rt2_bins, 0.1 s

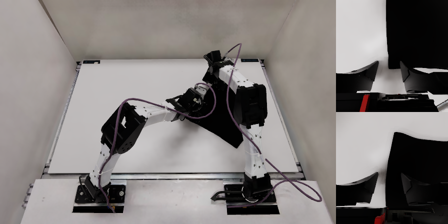R 563 -230 25, 51 -27 -82, -54 -84 -6, 69. L 374 -89 25, 56 -39 -74, -53 -84 4, 70. Camera -126 22 859, 52 1 -85, 0 -100 -1

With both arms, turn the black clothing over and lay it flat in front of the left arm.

0 127 128 126 128 128 128 154 128 128 127 128 128 128 155
